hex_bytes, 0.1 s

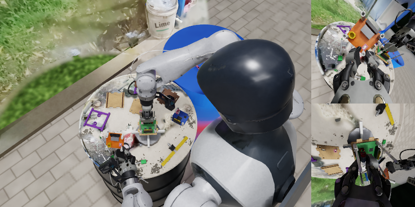R -33 1065 557, 1 97 -26, 3 -26 -97, 14. L -139 1070 414, -30 13 94, 77 -56 32, 11. Camera 1192, 0 86 52, 100 0 0

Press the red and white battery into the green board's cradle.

8007FA81E800800800FFF800800800800800800FFF
